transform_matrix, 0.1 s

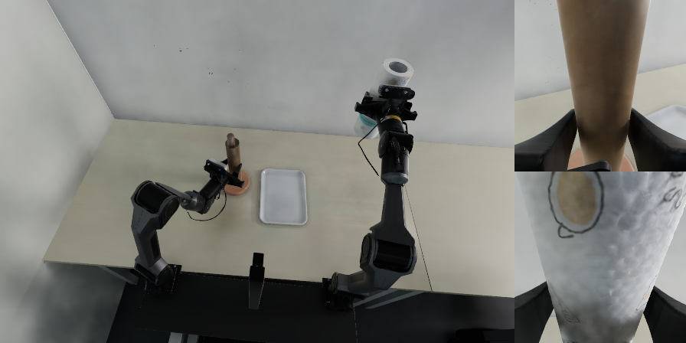R 472 -349 479, 97 -11 -22, -11 -99 0, 80. L 411 103 160, 90 -39 -20, -40 -92 0, 49. Camera -178 -15 1030, 54 2 -84, 8 -100 2
right matrix: 0.215 -0.110 0.970 0.472 -0.023 -0.994 -0.108 -0.349 0.976 0.001 -0.216 0.479; gripper: 0.080
left matrix: 0.187 -0.397 0.899 0.411 -0.078 -0.918 -0.389 0.103 0.979 0.003 -0.203 0.160; gripper: 0.049

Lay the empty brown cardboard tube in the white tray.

right gripper: 0.039
left matrix: 0.181 -0.397 0.900 0.414 -0.079 -0.918 -0.389 0.108 0.980 -0.001 -0.197 0.205; gripper: 0.044
